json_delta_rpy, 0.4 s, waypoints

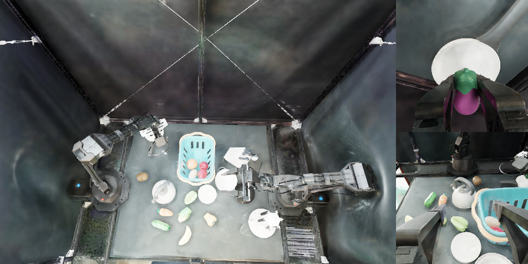R 0 -108 268, 0 98 -19, 100 0 0, 62. L 327 255 68, 16 10 -98, -50 86 1, 24. Camera -213 -3 1241, 42 1 -91, 2 -100 0

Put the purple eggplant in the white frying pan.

{"right": {"position": {"x": -0.1, "y": 0.0, "z": 0.1}, "rotation": {"roll": 0.0, "pitch": -0.1, "yaw": 0.0}}, "left": {"position": {"x": -2.8, "y": 0.6, "z": -31.5}, "rotation": {"roll": 0.8, "pitch": 0.9, "yaw": 0.0}, "grip": 0.00}}
